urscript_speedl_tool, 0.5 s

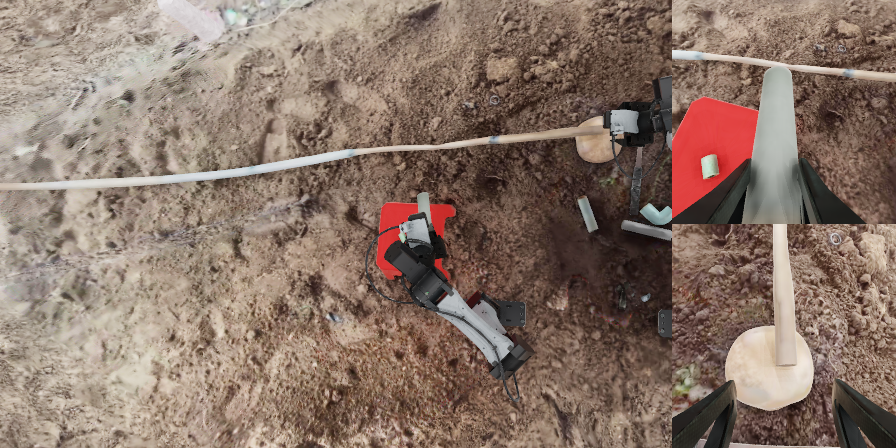R 70 1660 472, -68 71 17, 4 -19 98, 65. L -397 1485 207, -12 68 72, 99 1 16, 31. Camera 1811, -40 91 14, 92 40 0

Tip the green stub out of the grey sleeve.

speedl(in_tool([0.000, 0.000, 0.000, 0.00, 0.00, 0.00]), a=5) # right
rq_move(83) # right
speedl(in_tool([0.074, 0.093, 0.150, -0.63, 0.39, 0.68]), a=5) # left
rq_move(255) # left
